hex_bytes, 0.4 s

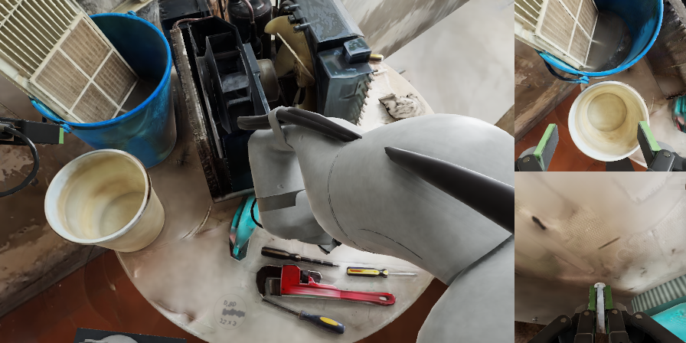R 35 804 288, -27 92 29, -76 -2 -65, 11. L -363 459 279, 3 89 45, 100 1 -10, 90. Camera 837, -4 91 41, 100 5 0

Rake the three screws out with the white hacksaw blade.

7C686281583D831891FFF800800800800800800000
